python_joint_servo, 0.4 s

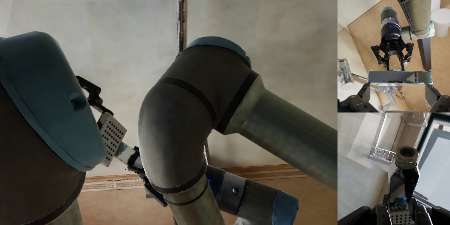R joints -36 -167 -124 119 101 -18, 372 66 297, 41 90 13, -84 43 -34, 34. L joints -70 -87 -133 -70 54 -24, 384 136 371, -6 -63 -77, -78 51 -36, 87. Camera -242 69 1167, 64 -7 -76, -11 -99 0
right.servo_j([-0.627, -2.922, -2.169, 2.082, 1.768, -0.306])
right.gripper.move(0.034)
left.servo_j([-1.224, -1.518, -2.313, -1.219, 0.951, -0.420])
left.gripper.move(0.087)

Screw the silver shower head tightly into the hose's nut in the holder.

right.gripper.move(0.000)
left.servo_j([-1.241, -1.539, -2.330, -1.173, 0.946, -0.438])
